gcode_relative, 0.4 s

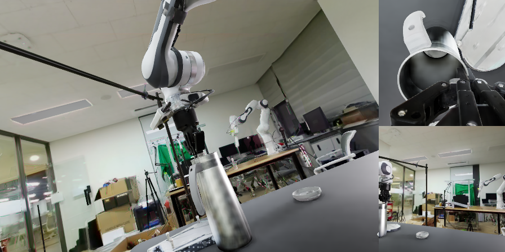R 589 375 218, 0 -1 -100, 93 37 0, 5. Camera 18 389 207, 98 -3 22, 4 -95 -32

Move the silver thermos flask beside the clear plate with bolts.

G91 G1 X-0.8 Y-0.4 Z-0.2 A-0.2 B0.1 C0.0 S36.6
